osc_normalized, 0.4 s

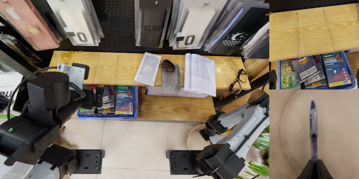R 107 -477 86, -30 -32 -90, -39 90 -19, 8. L 247 167 581, 75 -13 -65, -17 -98 0, 98. Camera 53 3 1000, 40 1 -92, 1 -100 0

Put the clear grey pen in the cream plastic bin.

[0.003, -0.028, -0.176, -0.016, -0.001, -0.061, 0.93, 0.000, 0.000, 0.000, 0.000, 0.000, 0.000, -1.00]
